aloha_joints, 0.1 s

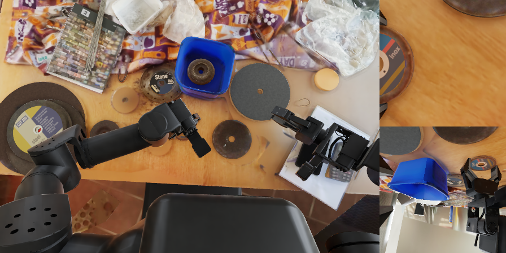R joints 29 -58 -7 -111 57 -42 -8, 329 -213 180, 50 81 -30, 9 30 95, 40. L joints -28 34 -70 -106 -55 15 -84, 291 69 -5, 0 0 -100, -63 77 0, 93. Camera 154 35 849, 17 1 -99, 9 -100 0
[-0.484, 0.593, -1.221, -1.857, -0.960, 0.257, -1.462, 0.87, 0.503, -1.006, -0.128, -1.941, 0.996, -0.729, -0.133, 0.38]

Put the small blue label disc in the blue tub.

[-0.487, 0.603, -1.215, -1.884, -0.958, 0.262, -1.481, 0.72, 0.503, -1.006, -0.128, -1.941, 0.996, -0.729, -0.133, 0.37]
